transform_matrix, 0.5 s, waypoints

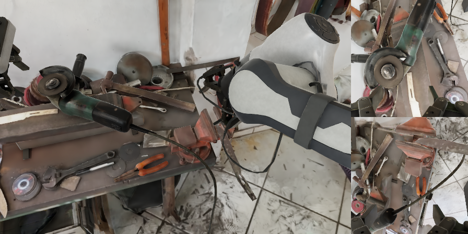R 422 -118 340, 30 35 -89, -90 -20 -38, 88. L 587 352 374, 18 -27 -94, -95 18 -24, 75. Camera -5 65 926, 58 -13 -81, -21 -98 0
right matrix: 0.308 -0.903 0.301 0.422 -0.917 -0.198 0.345 -0.118 -0.252 -0.382 -0.889 0.340; gripper: 0.088
left matrix: -0.237 -0.954 0.185 0.587 -0.945 0.182 -0.273 0.352 0.226 -0.239 -0.944 0.374; gripper: 0.075

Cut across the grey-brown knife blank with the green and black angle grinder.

right matrix: -0.138 -0.931 0.339 0.459 -0.815 0.301 0.495 -0.002 -0.563 -0.208 -0.800 0.314
left matrix: -0.790 -0.604 0.106 0.689 -0.604 0.737 -0.302 0.329 0.104 -0.302 -0.947 0.365; gripper: 0.070
